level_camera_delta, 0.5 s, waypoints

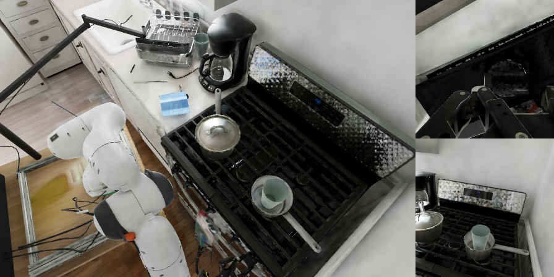R 151 1048 104, 78 8 62, -53 -43 73, 48. Camera 976, 0 84 54, 100 0 0

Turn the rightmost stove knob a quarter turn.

R501496502458494466518
